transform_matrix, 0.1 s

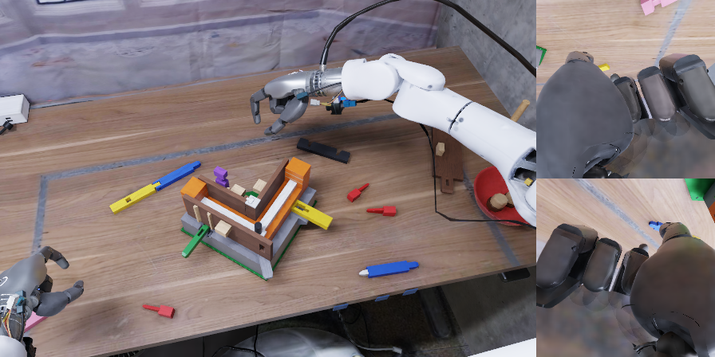R 661 -36 173, -12 45 -88, -95 -31 -3, 26, tips -31 -139 247, -30 -175 249, -8 -135 151, 11 -139 143, 32 -146 135. L 402 372 154, 30 -31 -90, 82 56 8, 35, tips -23 145 241, -22 188 241, 0 141 147, 18 144 139, 35 150 128. Camera 48 86 883, 55 -12 -83, -21 -98 0
right matrix: 0.290 -0.949 -0.125 0.661 -0.837 -0.314 0.449 -0.036 -0.465 -0.026 -0.885 0.173; gripper: 0.026; thumb: -0.031 -0.139 0.247; index: -0.030 -0.175 0.249; middle: -0.008 -0.135 0.151; ring: 0.011 -0.139 0.143; little: 0.032 -0.146 0.135
left matrix: -0.480 0.823 0.302 0.402 0.766 0.562 -0.313 0.372 -0.427 0.081 -0.900 0.154; gripper: 0.035; thumb: -0.023 0.145 0.241; index: -0.022 0.188 0.241; middle: 0.000 0.141 0.147; ring: 0.018 0.144 0.139; little: 0.035 0.150 0.128

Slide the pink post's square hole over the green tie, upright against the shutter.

right matrix: 0.290 -0.949 -0.125 0.661 -0.837 -0.315 0.448 -0.036 -0.465 -0.026 -0.885 0.173; gripper: 0.028; thumb: -0.031 -0.140 0.247
left matrix: -0.487 0.837 0.249 0.400 0.800 0.541 -0.257 0.411 -0.350 0.074 -0.934 0.146; gripper: 0.034; ring: 0.018 0.145 0.138
